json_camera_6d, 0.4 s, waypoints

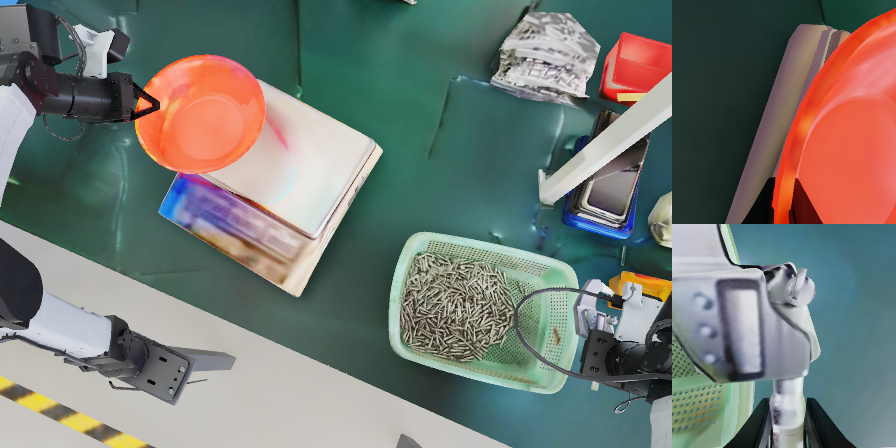R 393 199 704, 16 19 97, 94 27 -21, 18. L -301 -193 773, 51 -11 85, 86 3 -51, 7. Camera 875, 0 -28 -96
{"right": {"position": [0.393, 0.199, 0.704], "rotation": [0.305, -0.943, 0.134, 0.939, 0.273, -0.211], "gripper": 0.018}, "left": {"position": [-0.301, -0.193, 0.773], "rotation": [-0.029, -0.993, -0.114, 0.858, 0.034, -0.513], "gripper": 0.007}}

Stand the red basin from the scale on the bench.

{"right": {"position": [0.447, 0.251, 0.714], "rotation": [0.275, -0.948, 0.158, 0.951, 0.243, -0.193], "gripper": 0.000}, "left": {"position": [-0.397, -0.229, 0.802], "rotation": [-0.222, -0.971, -0.092, 0.871, -0.155, -0.466], "gripper": 0.000}}
